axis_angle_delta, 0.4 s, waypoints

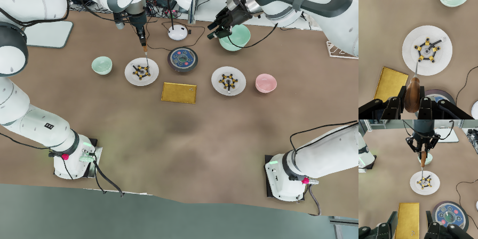R 452 -86 419, -2 71 -71, 100 2 0, 49. L 480 219 304, -1 -3 -100, 94 34 -2, 24. Camera -230 -12 1044, 40 3 -92, 9 -100 1

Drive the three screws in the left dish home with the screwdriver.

right gripper: 4.8
left position: 0.3 0.2 -1.1; rotation: 0.61 -0.76 -0.20 1.6; gripper: 0.0
